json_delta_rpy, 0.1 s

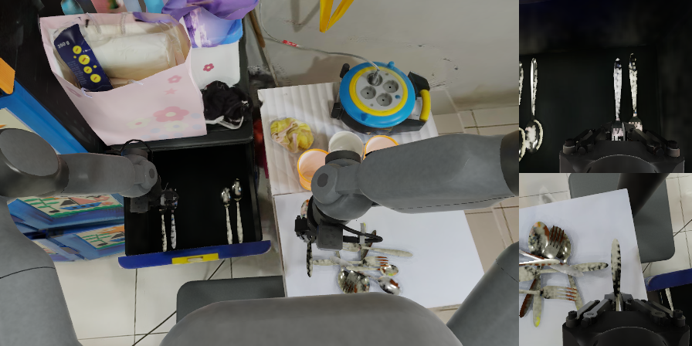R 281 -141 65, -7 6 -100, 13 99 5, 9. L 448 228 -163, -1 -8 -100, 0 100 -8, 17. Camera 102 -17 976, 36 -2 -93, -6 -100 0

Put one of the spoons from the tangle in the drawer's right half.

{"right": {"position": {"x": 2.2, "y": 2.3, "z": -0.8}, "rotation": {"roll": -0.3, "pitch": -0.2, "yaw": 1.3}, "grip": 0.00}, "left": {"grip": 0.20}}
